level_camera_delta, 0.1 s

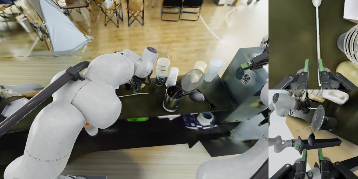R 552 507 530, -88 48 -1, 46 85 27, 28. L -14 781 602, -29 95 -5, -13 2 99, 23. Camera 868, -2 79 61, 100 2 0

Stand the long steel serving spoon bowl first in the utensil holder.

R500500500500500500501 L494532499501499502534
